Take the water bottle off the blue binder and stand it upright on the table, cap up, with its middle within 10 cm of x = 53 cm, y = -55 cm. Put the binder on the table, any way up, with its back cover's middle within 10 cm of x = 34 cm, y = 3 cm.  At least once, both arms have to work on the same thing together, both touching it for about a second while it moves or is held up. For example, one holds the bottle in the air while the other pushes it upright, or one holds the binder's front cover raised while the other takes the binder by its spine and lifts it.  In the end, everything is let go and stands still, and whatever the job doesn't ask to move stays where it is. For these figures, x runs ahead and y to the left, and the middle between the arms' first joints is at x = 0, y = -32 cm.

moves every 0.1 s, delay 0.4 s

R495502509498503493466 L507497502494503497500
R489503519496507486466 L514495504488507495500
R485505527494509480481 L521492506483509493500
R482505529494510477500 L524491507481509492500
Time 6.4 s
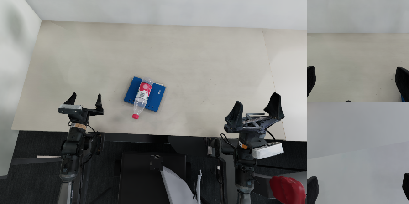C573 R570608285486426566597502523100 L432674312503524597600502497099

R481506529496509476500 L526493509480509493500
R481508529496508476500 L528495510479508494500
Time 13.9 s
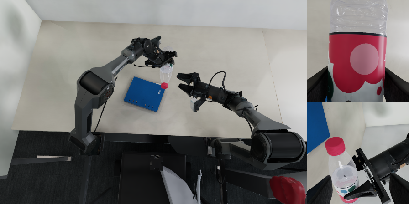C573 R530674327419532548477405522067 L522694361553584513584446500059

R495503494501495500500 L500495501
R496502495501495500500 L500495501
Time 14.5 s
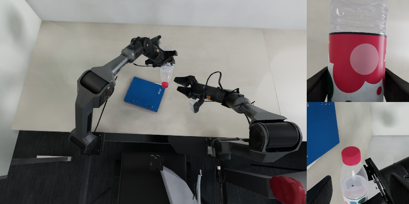C573 R528680325416536541470407520067 L522694361554583512584446500059

R497499495501497501500
R497497496
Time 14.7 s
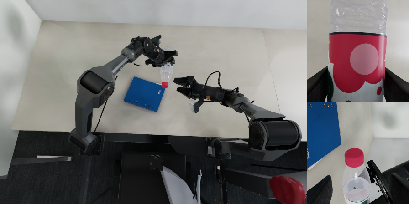C573 R528681325416537539469407519067 L522694361554583512584446499059

R497497497
R497497497
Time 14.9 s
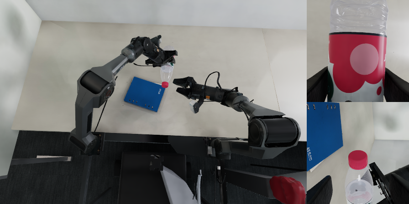C573 R528682324415537538467407518067 L522693361554583512584445499059

R498497497
R498497497
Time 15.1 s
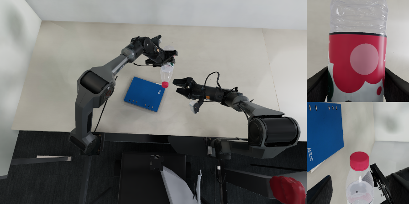C573 R528682324415538537467407518067 L522693361554583512584445499059

R499498498
hold
hold
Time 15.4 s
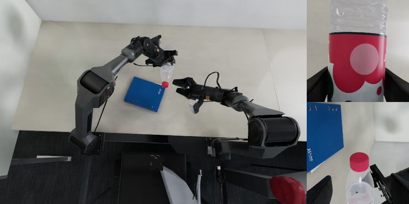C573 R527682324415537536467407517067 L522693361554583512584445499059

hold
hold
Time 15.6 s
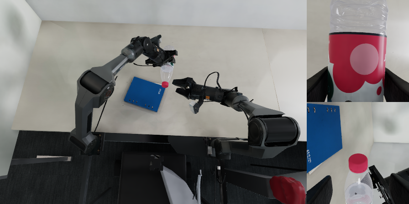C573 R527682323414536536468407517067 L522693361554583512584445499059

R487505505
R475509511
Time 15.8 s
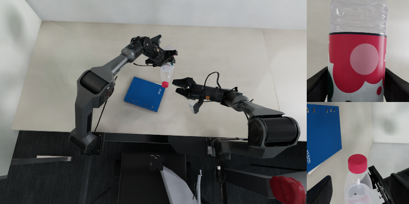C573 R527681323414536536468407517067 L522693361554583512584445499059

R479509512
R484509515501503499500
R484511514501503499500
R489509511501502499500
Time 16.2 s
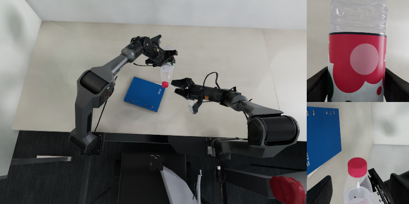C573 R524682323413536534468407516067 L522693361554583512584445499059

R492507509500502498500
R494507508500503498500
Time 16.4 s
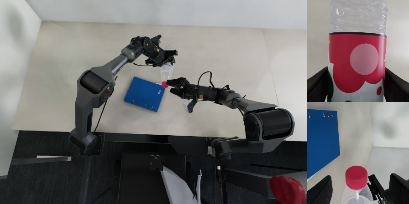C573 R520684324413535533468406516067 L522693361554583512584445499059

R495506507500503498500
R497505507
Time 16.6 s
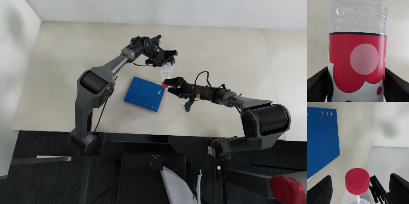C573 R517685326413535534469406516067 L522693361554583512584445499059

R499503507
R500502507
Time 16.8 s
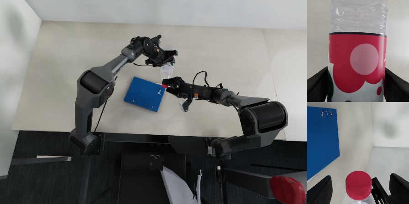C573 R516686326413535534468407516067 L522693361554583512584445499059

R501502506500502499460
R501502505500502499460
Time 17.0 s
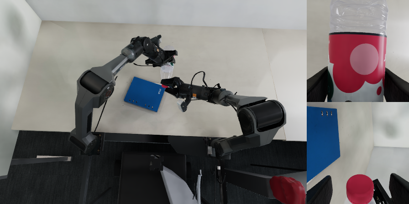C573 R514687326413536534468407516067 L522693361554583512584445499059

R501502505500502499471 L500499500
R501501505500501499490
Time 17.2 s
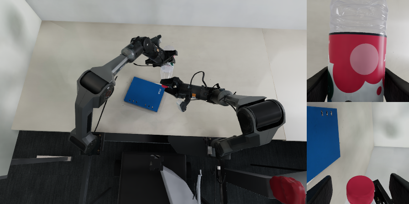C573 R514687327413536534468407516067 L522693361554583512584445499059

R502499504500501499492 L500498501
R501498503500501499492 L500497500
